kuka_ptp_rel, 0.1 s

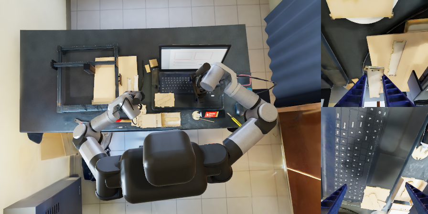R joints -56 -72 44 -109 -88 86 40, 344 -229 142, -1 9 -100, -99 -15 0, 102. L joints -42 40 -42 -119 34 94 -145, 392 114 80, 34 -4 -94, 15 99 1, 28. Camera 175 -14 1234, 9 -1 -100, -13 -99 0

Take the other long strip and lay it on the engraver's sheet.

R: GRIP(103.2)
L: PTP_REL {A1 1.24, A2 -0.11, A3 -0.01, A4 0.77, A5 -1.01, A6 -1.72, A7 0.94}
L: GRIP(0.0)
